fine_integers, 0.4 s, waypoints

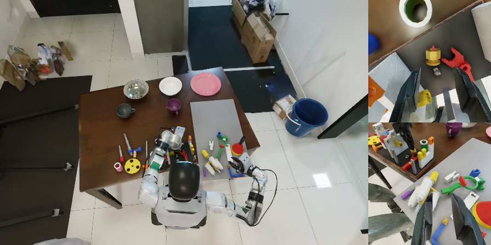R 238 -241 172, 58 72 -37, 78 -63 -1, 25. L 331 53 72, 17 -6 -98, -20 -98 2, 44. Camera -181 -16 1235, 51 3 -86, 7 -100 0
23769,-24069,17236,-20463,-9637,-13697,2473,33140,5292,7201,30718,-3119,2672,4412

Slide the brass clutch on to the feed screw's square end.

23765,-24067,17229,-20468,-9620,-13677,2364,33535,5542,3658,30906,-2889,2546,4556
